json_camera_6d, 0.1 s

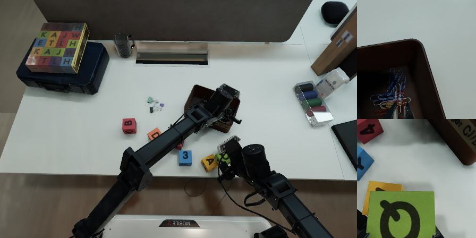R 171 142 793, -34 -14 93, 84 -50 23, 43. L 191 -38 885, 52 -14 84, 77 50 -39, 6. Camera 895, 0 -42 -91
{"right": {"position": [0.171, 0.142, 0.793], "rotation": [-0.430, -0.858, -0.282, 0.837, -0.496, 0.233], "gripper": 0.043}, "left": {"position": [0.191, -0.038, 0.885], "rotation": [0.369, -0.852, -0.371, 0.773, 0.503, -0.387], "gripper": 0.006}}

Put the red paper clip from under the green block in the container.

{"right": {"position": [0.171, 0.142, 0.793], "rotation": [-0.430, -0.858, -0.281, 0.837, -0.495, 0.232], "gripper": 0.039}, "left": {"position": [0.196, -0.037, 0.897], "rotation": [0.365, -0.849, -0.382, 0.773, 0.505, -0.384], "gripper": 0.000}}
